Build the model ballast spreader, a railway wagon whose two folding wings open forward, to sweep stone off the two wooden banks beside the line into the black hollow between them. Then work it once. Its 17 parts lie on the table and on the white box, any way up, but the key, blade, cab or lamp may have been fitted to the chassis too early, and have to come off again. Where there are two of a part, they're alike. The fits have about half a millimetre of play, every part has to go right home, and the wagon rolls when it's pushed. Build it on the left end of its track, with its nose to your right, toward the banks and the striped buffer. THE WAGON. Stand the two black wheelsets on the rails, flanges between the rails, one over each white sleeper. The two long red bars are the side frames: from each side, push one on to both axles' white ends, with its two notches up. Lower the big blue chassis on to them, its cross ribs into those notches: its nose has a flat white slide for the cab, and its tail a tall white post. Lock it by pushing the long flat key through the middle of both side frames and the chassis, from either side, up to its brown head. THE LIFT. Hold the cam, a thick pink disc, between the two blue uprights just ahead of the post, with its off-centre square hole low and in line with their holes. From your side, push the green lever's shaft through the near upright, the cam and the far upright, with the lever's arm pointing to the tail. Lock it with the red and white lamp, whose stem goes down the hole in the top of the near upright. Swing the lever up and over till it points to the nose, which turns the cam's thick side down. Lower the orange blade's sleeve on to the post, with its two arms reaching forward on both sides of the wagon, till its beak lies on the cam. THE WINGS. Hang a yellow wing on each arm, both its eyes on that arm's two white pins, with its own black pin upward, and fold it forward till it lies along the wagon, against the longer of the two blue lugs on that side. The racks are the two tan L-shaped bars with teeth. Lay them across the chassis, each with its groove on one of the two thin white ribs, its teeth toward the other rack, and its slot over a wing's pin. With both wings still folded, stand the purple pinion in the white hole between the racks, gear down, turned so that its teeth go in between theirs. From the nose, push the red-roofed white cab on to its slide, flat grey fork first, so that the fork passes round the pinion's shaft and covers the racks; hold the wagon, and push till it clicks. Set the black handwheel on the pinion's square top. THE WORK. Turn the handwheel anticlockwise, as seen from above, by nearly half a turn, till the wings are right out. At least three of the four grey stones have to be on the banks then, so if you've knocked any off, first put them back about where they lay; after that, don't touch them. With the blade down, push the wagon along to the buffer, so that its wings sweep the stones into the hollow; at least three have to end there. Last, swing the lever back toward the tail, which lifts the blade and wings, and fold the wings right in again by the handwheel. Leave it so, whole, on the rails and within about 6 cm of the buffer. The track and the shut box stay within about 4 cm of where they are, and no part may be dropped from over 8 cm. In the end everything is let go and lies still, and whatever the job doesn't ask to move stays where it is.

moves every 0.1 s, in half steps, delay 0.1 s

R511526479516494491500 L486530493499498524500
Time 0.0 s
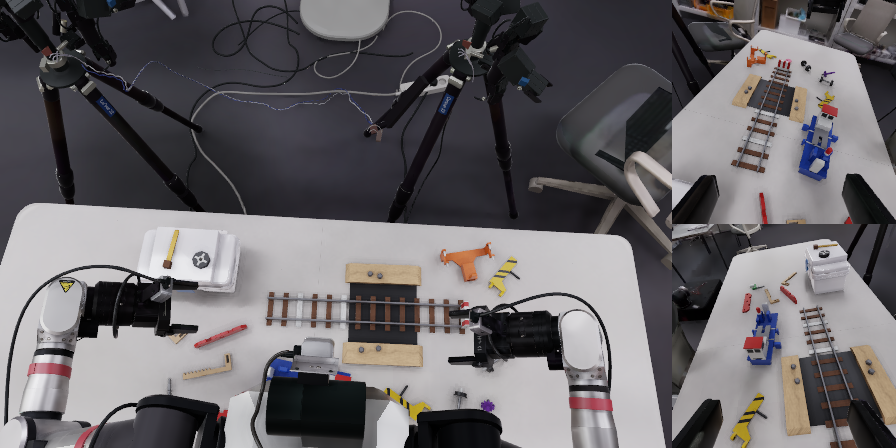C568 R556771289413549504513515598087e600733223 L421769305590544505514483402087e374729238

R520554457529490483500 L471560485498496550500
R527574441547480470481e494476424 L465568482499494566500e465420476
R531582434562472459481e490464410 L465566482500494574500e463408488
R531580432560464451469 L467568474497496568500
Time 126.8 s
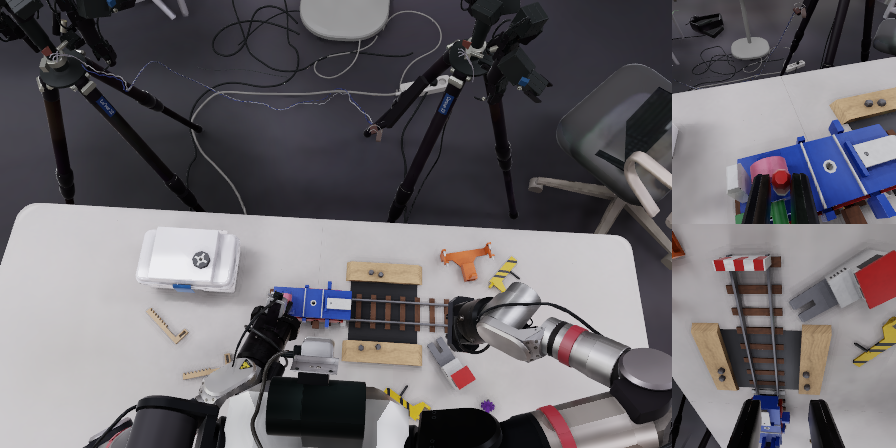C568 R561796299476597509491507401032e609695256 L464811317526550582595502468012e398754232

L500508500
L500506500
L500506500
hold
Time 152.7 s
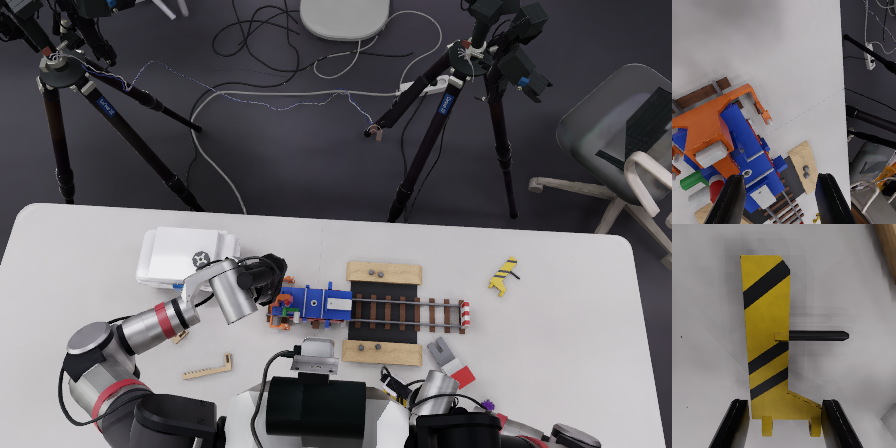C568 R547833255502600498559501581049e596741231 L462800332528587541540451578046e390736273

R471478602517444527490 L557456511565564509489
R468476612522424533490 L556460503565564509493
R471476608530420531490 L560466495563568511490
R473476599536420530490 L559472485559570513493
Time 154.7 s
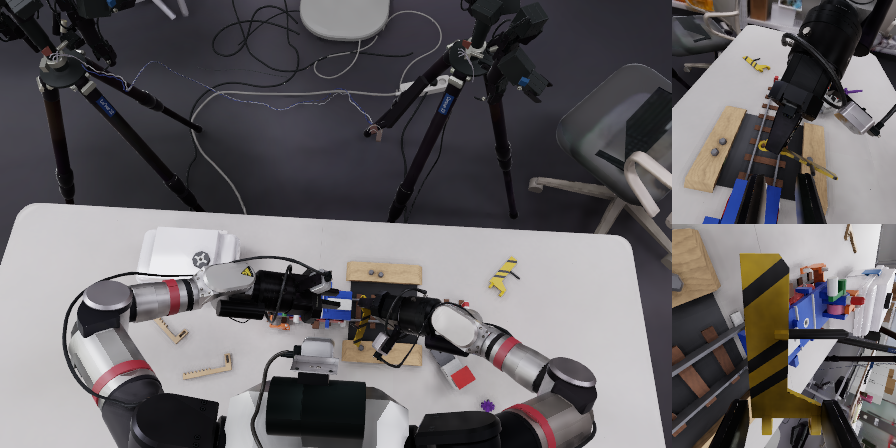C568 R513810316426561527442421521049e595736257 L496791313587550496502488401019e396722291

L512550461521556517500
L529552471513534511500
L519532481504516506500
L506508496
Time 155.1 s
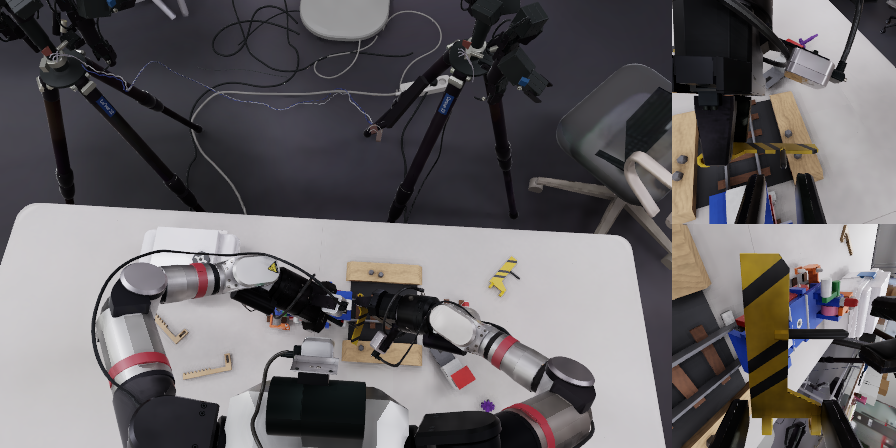C568 R512810316425561527442421519049e594736258 L499800305575561474467500406019e408721298

hold
hold
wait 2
L514512493
L527524489
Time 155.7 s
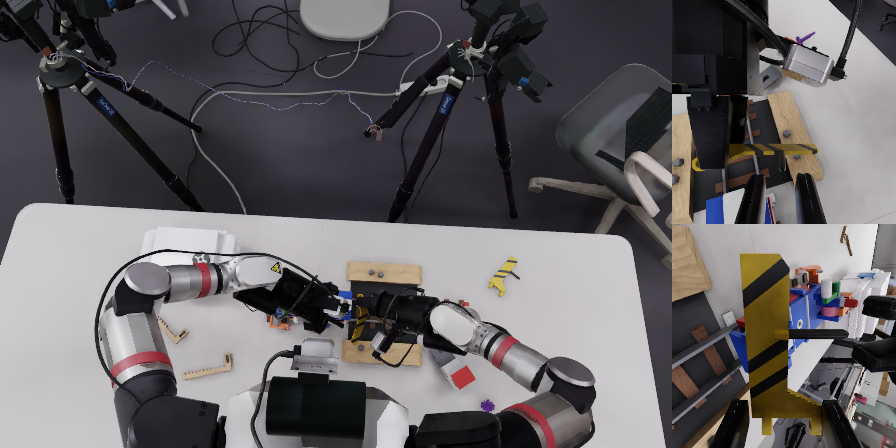C568 R513810316425561527442421519049e595736258 L500801305575561473466500406019e409722299

L527524485
L519518489
L512512493
L506508496
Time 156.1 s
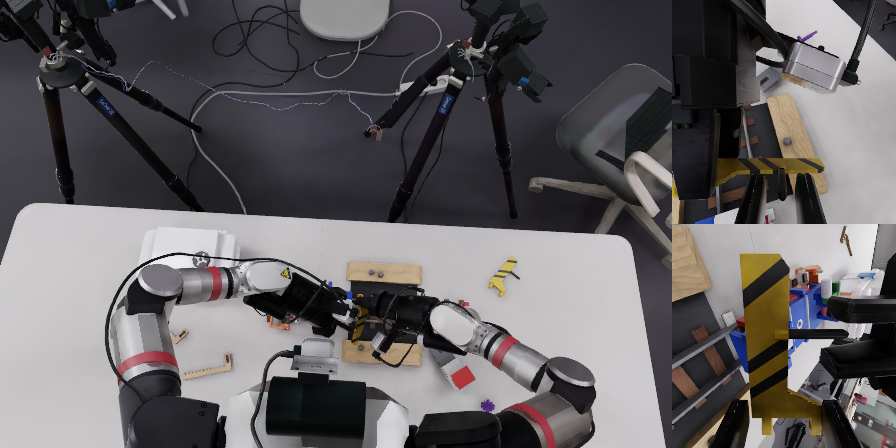C568 R513810316425561527442421519049e595736258 L505805303575561473466500406019e413725299

L502504498500500500482
L502502498500500500482
L502502498500500500494
hold
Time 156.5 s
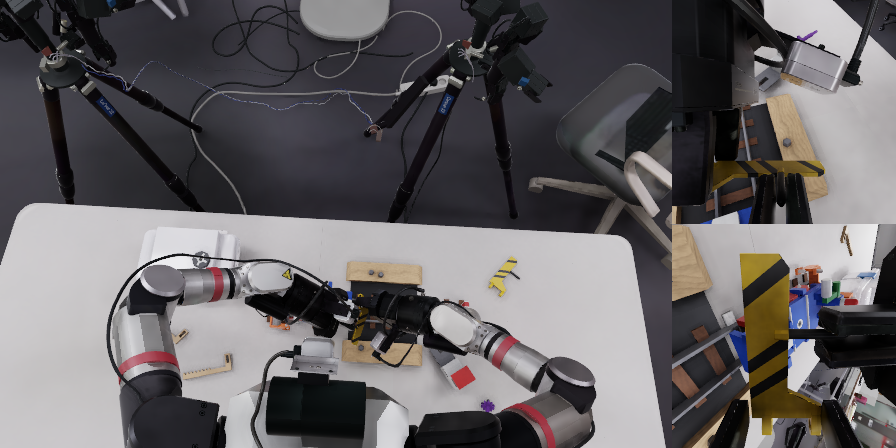C568 R513810316425561527442421519049e595736258 L505806303575561473466500406005e414725299

hold
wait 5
R498500500500500500514
R498500500500500500513
R498500500500500500511
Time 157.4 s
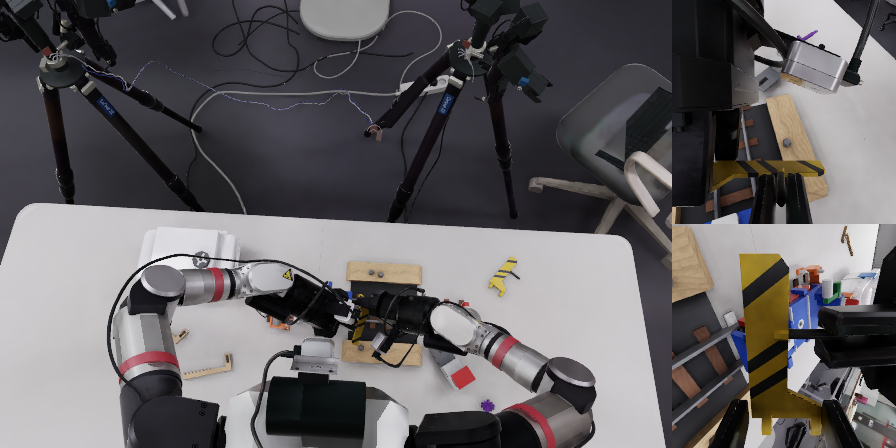C568 R513810316425561527442421519054e595736258 L505806302575561473466500406005e414725298

hold
hold
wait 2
R514490495
R528478491
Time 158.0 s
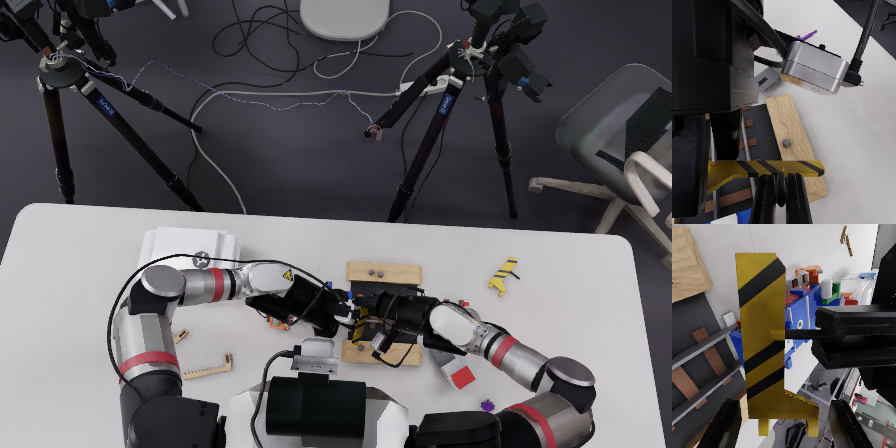C568 R513809315425561527442421519060e595735257 L506806302575561473466500406005e414726298

R543470486 L514494531495472488496
R549464484 L527486559491446474496
R571470476498500490500 L520490575487430475496
R589478472495502480500 L512494583483422479496
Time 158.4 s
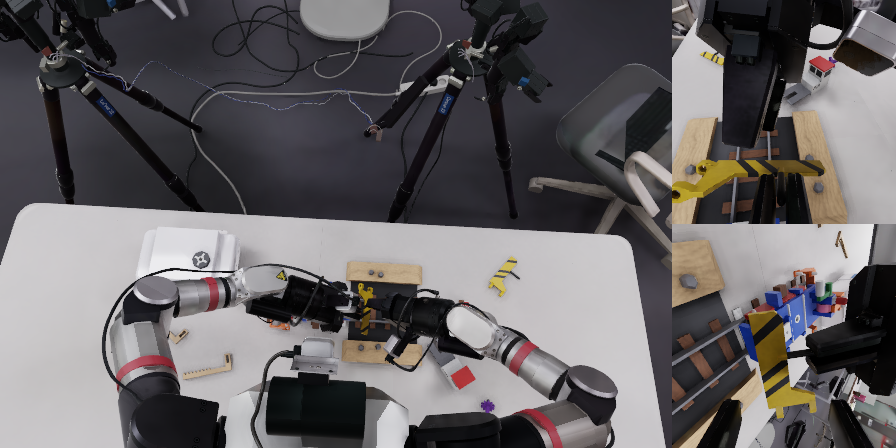C568 R522803312426562527441421520060e601728253 L509804311586551492492498400005e410732293

R612480462490502466500 L502500584479420485496
R626478456486502457500 L496508580478420491496
R632474457486502451500 L484518575474422501496
R630474455486500451500 L477524567468424508496
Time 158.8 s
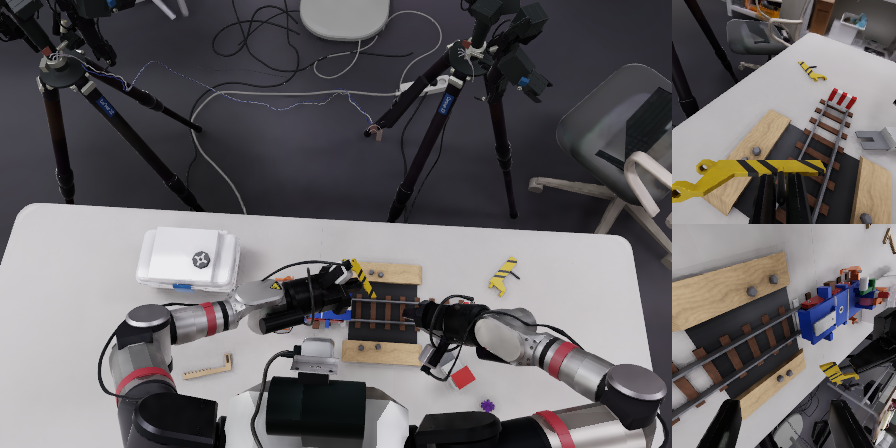C568 R545798304445581522424441528060e609707252 L508806330580547537549483414005e408742283

R583484472488500461500e507448486 L471530554467430516496
R537496488493500470500e502490496 L468534542465434520496
R508498498497498486500 L463536528459440526496e556474547
L463536518455446530496e567470551
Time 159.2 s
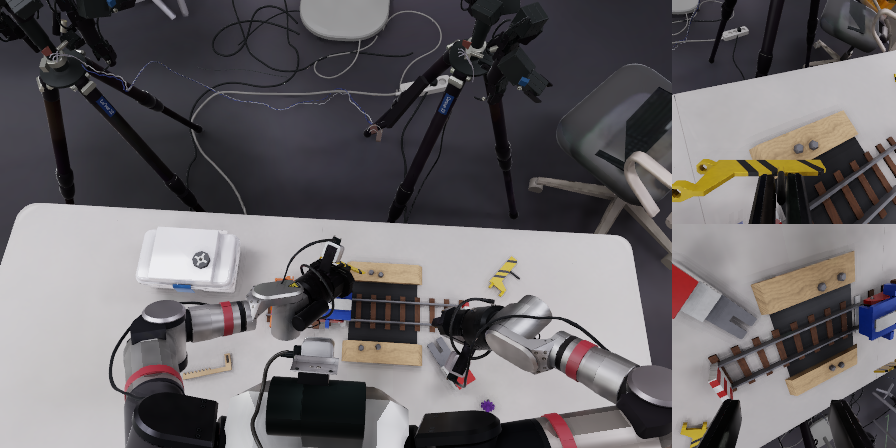C568 R560796299468593515412465532060e611696250 L500814340546569556587475458005e416742286

L462532508454454534496
L464530496450458535496
L462518492457468530496
L462510492467478524496
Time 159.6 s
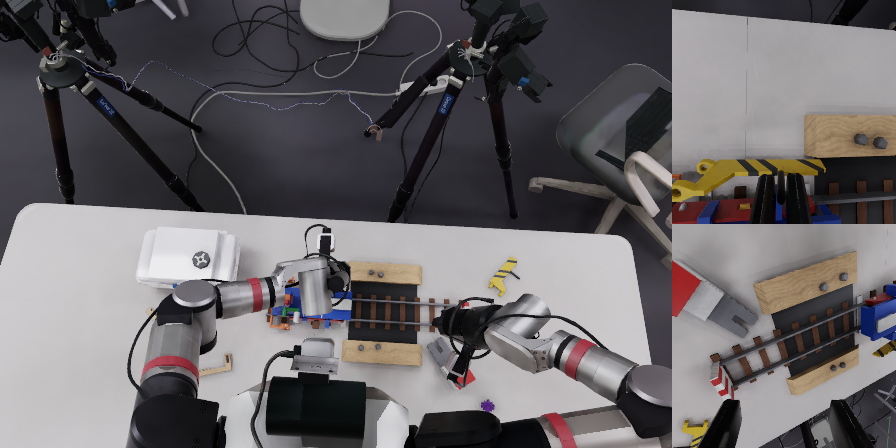C568 R560796299469594515412465531060e611696250 L491821340509593536600491497005e430737294

L478504495483488513496
L496500500
hold
hold
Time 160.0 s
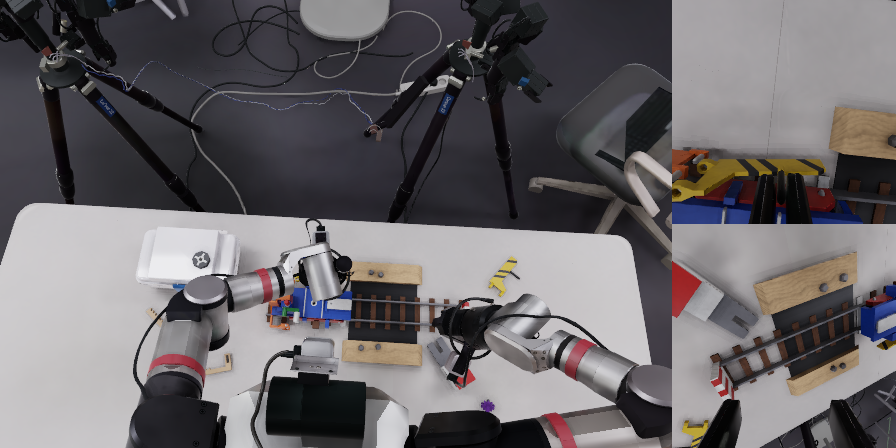C568 R560796299469594515412465531060e611696250 L487822339499597526600500505005e435735296

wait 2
L498498500498502500496
L492496500496502500496
L488496503
L486498503
L488500501
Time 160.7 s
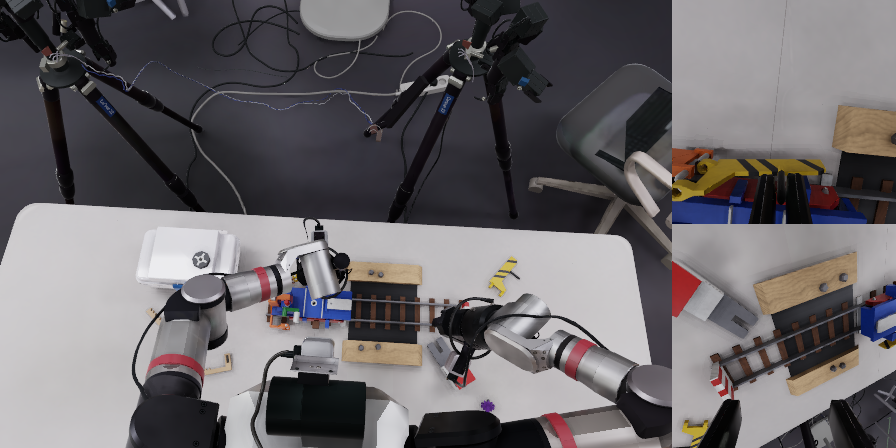C568 R560796299469594515412465531060e611696250 L486822339499597524600500504005e434735296

L488500501
L490500500
L492500500
L494500500
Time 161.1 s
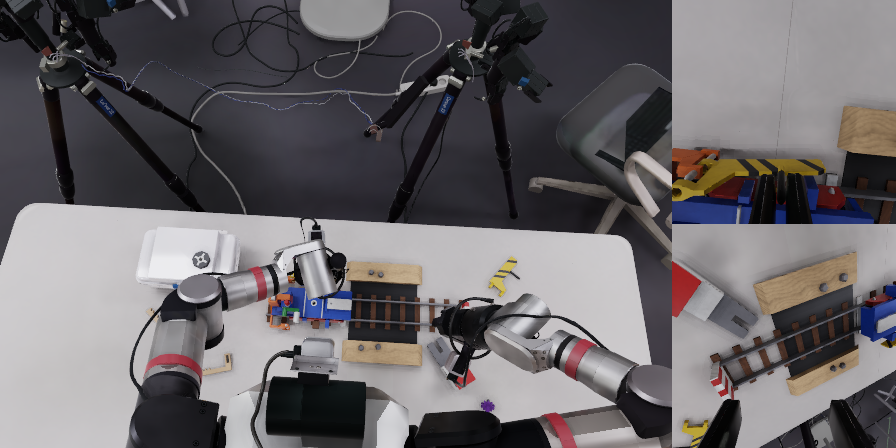C568 R560796299469594515412465531060e611696250 L484822339499597524600500504005e432735296

hold
L498504500
L498508500
L498510500
L500508498
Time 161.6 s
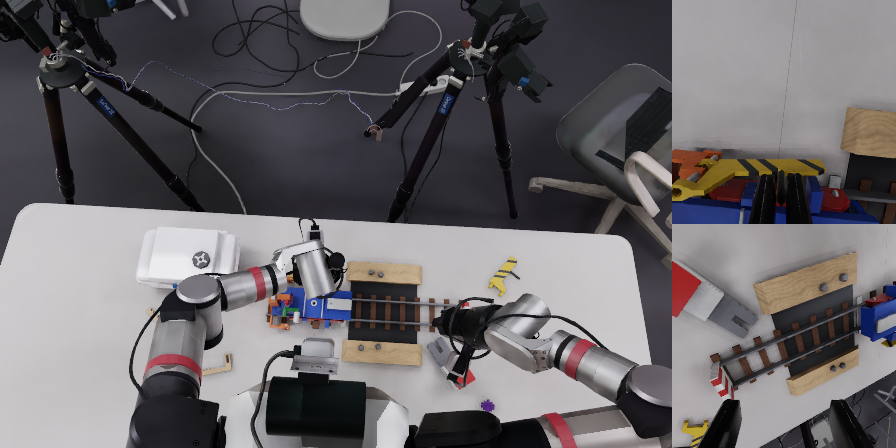C568 R560796299469594515412465531060e611696250 L483823340499597524600500505005e432735296

L500506498
L500506500
L500504500
hold
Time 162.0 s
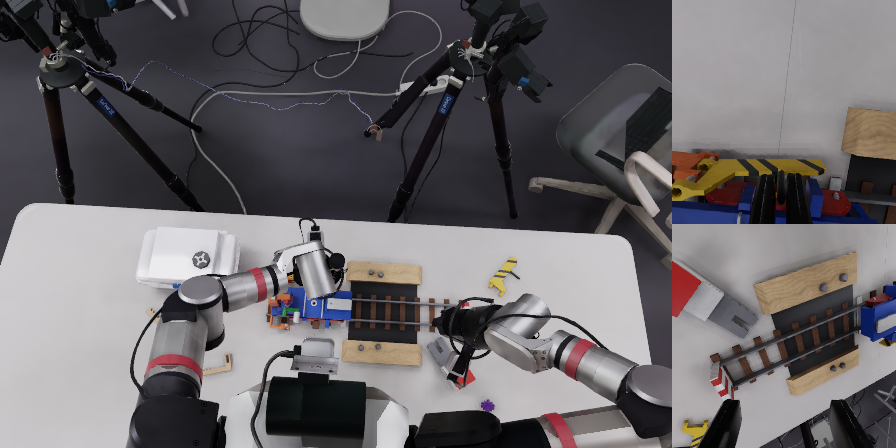C568 R560796299469594515412465531060e611696250 L483823340499597524600500505005e433735296

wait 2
L500508498
L500512498
L500512500
L500510500
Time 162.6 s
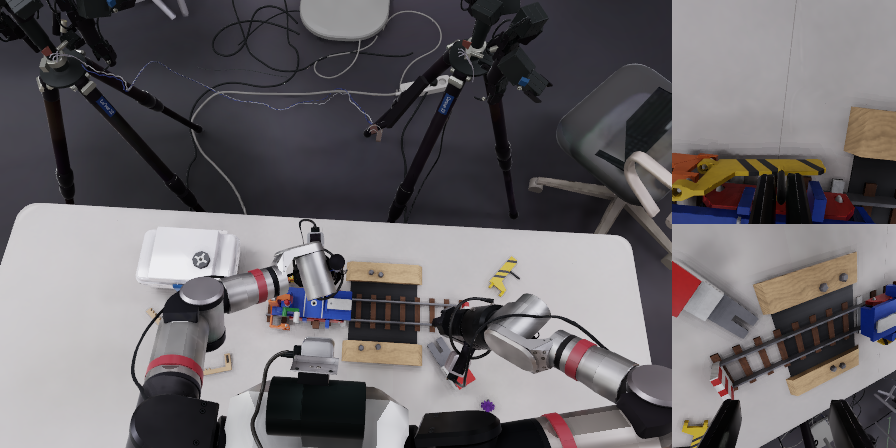C568 R560796299469594515412465531060e611696250 L483825339499597524600500505005e433736295

L500508500
L500506500
hold
hold
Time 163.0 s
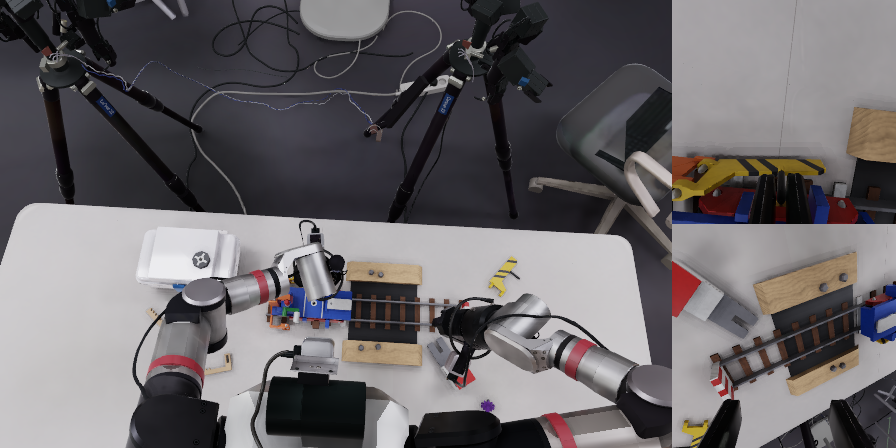C568 R560796299469594515412465531060e611696250 L483827339499597524600500505005e434737295

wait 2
L500500494502508502496
L499500488502518502496
L499500486500520500496
L498500490500518500496
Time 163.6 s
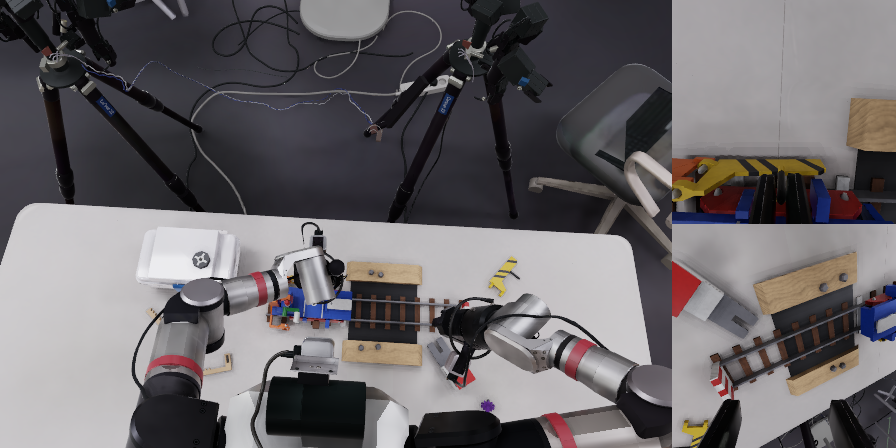C568 R560796299469594515412465531060e611696250 L483827338500597525600501496005e433737295

L498500494500508500496
hold
hold
hold
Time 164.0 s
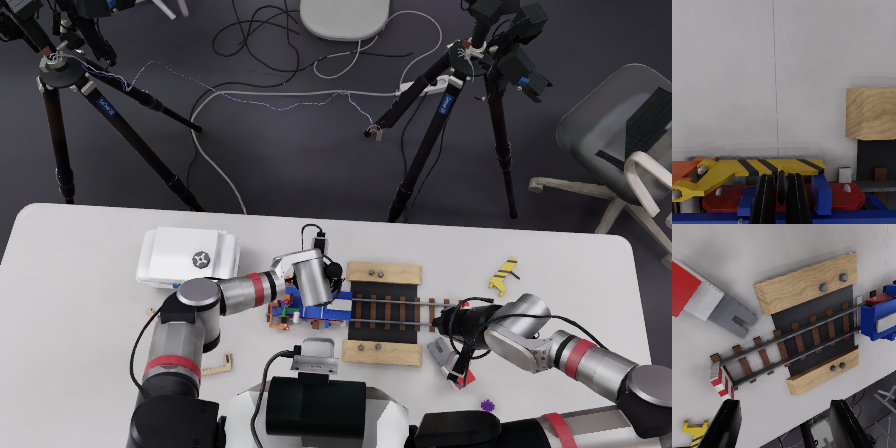C568 R560796299469594515412465531060e611696250 L483827337502597525600501490005e431737295

R529492523494530500500 L498500500500500500514
R558484543486558499500 L498500500500500500512
R577486558484582497500 L498488498500500500508
R575492558484596499500 L500478496
R569498553486600501500 L500464494
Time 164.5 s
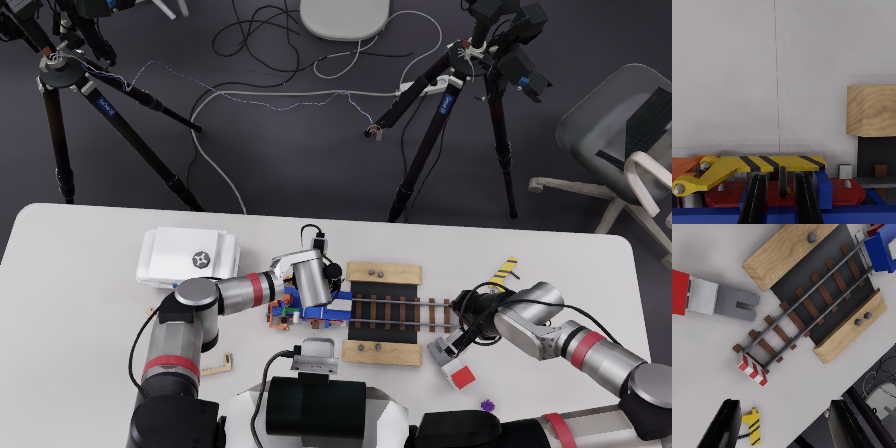C568 R572794308477596518438471573060e611695251 L483826336502597525600501490016e430736295

R563500549490602502500 L502454492
R560500547494600502500 L502470496
R558500545496600504500 L502490502
R554504541500600506500
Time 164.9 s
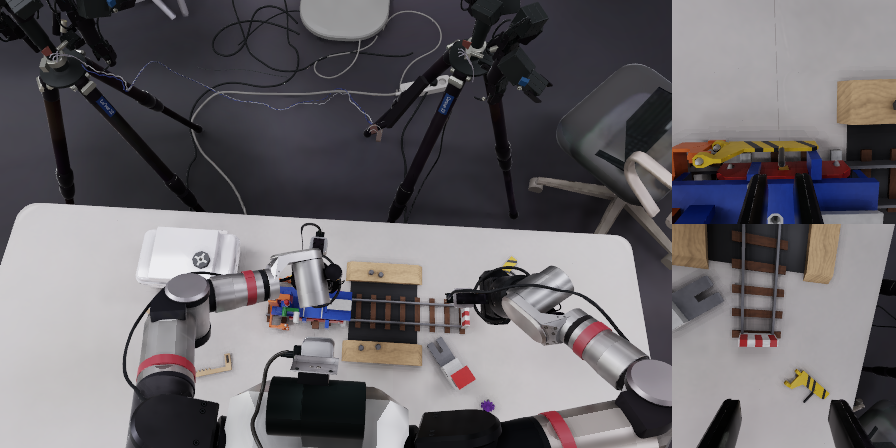C568 R585794318491597524508477597060e610698253 L483819334502597525600501490016e427734296

R554510541502602506500e494542506
R544530534506600508505e492558504
R537546526510600509505
R529560515513600511500
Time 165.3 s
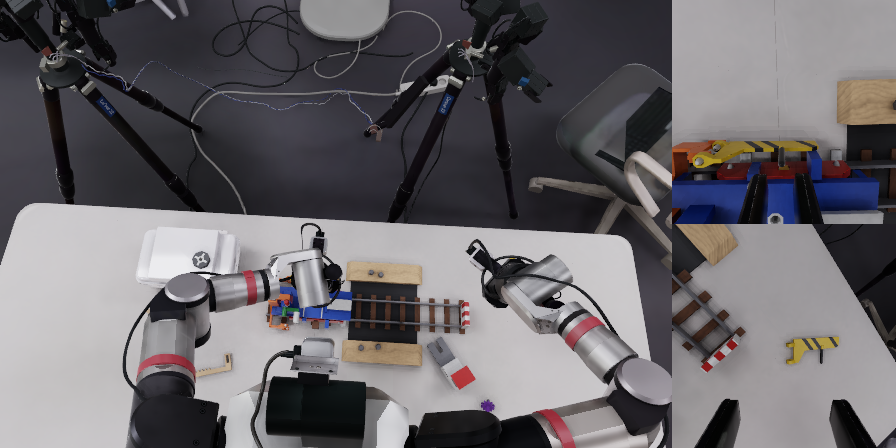C568 R595798326506596528574477563063e609707255 L483819334502597525600501490016e427734297

R521564511517600511500
R514574505519598513500
R514576505523598513500
R516586505527598513500e445616479
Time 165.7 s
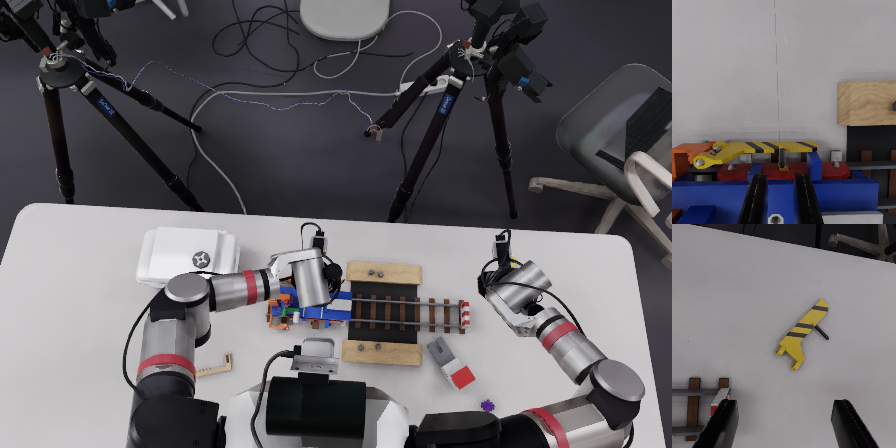C568 R599811329520593532598482491064e603722256 L483819335502597525600501490016e427734297

R516596507531596514500e423628478
R523596511523570513500
R527586519514544507500
R519544517508522504500e449540515
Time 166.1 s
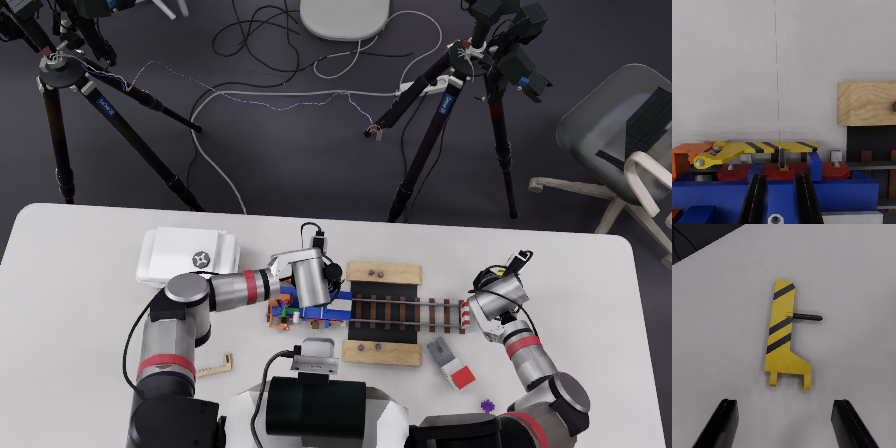C568 R603830332531589534577497436064e590743254 L483819335502597525600501490016e427734297

R502514502502506502500
R504500500
hold
hold
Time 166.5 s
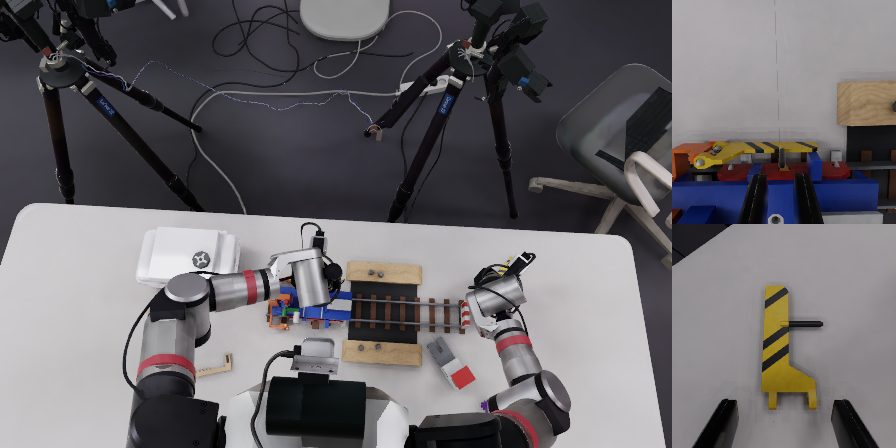C568 R604834333532588534573500431064e584747256 L483819335502597525600501490016e427734297

hold
R508516504
R514532509
R511530511
R506522510e465514520
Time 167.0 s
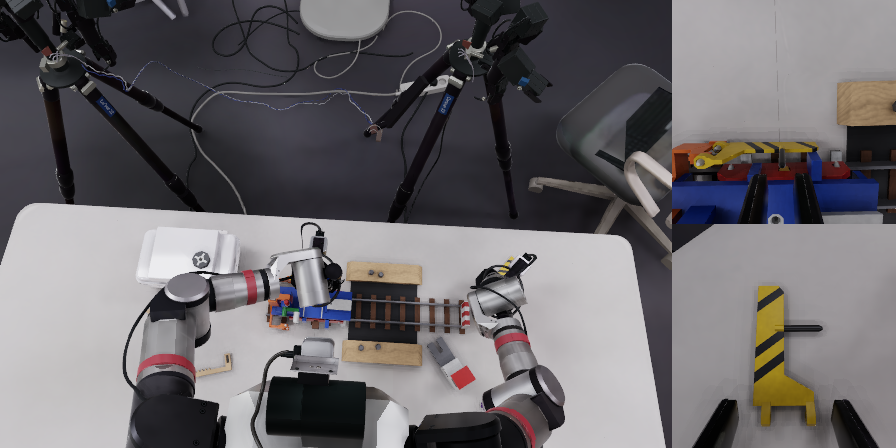C568 R606838334533588534573500431064e582748258 L483819335502597525600501490016e427734297

R502512506e470516509
R500508502
R502502502500502500460
R500500502500502500460
